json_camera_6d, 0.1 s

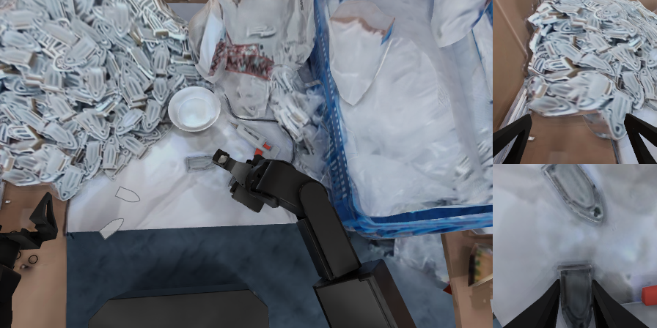R -12 43 686, -39 6 92, 48 -84 26, 33. L -442 70 594, -7 -81 59, 100 -4 8, 99. Camera 685, 5 -27 -96
{"right": {"position": [-0.012, 0.043, 0.686], "rotation": [-0.787, -0.538, -0.302, 0.477, -0.841, 0.255], "gripper": 0.033}, "left": {"position": [-0.442, 0.070, 0.594], "rotation": [0.040, -0.590, -0.807, 0.996, -0.037, 0.076], "gripper": 0.099}}

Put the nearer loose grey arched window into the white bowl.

{"right": {"position": [-0.012, 0.046, 0.688], "rotation": [-0.783, -0.545, -0.299, 0.483, -0.836, 0.260], "gripper": 0.029}, "left": {"position": [-0.442, 0.070, 0.594], "rotation": [0.040, -0.590, -0.806, 0.996, -0.037, 0.076], "gripper": 0.100}}
